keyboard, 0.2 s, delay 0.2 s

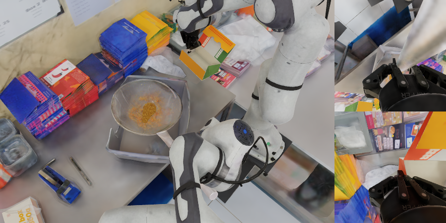R 106 949 945, -4 100 -3, 61 0 -80, 2. L 35 874 370, -43 88 21, -89 -39 -23, 31. Camera 1098, 0 85 53, 100 0 0

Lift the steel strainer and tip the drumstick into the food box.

R> r7 s9 e4 x2 L> a12 r19 w2 x31
